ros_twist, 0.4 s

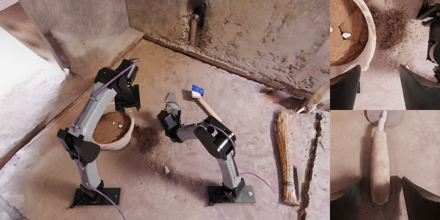R 417 -41 19, 89 -3 -45, -3 -100 0, 57. L 321 144 258, 31 -5 -95, 9 -99 9, 58. Camera -161 -7 965, 56 0 -83, -1 -100 -1

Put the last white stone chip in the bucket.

right_twist: {linear: {x: -0.025, y: 0.005, z: 0.103}, angular: {x: 0.07, y: -0.06, z: -0.02}}
right_gripper: {position: 0.058}
left_twist: {linear: {x: 0.000, y: 0.000, z: 0.000}, angular: {x: 0.00, y: 0.00, z: 0.00}}
left_gripper: {position: 0.058}
